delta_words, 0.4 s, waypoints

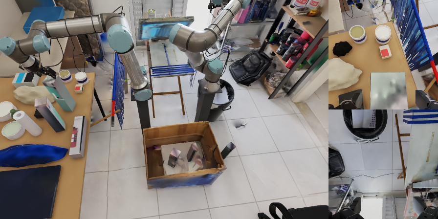R 395 693 1467, -4 88 48, -100 1 -9, 88. L -698 787 851, 3 94 35, 99 3 -15, 88. Camera 1119, 0 79 61, 100 0 0

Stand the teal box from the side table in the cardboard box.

L right 1 down 53 away 4 tipaway 0
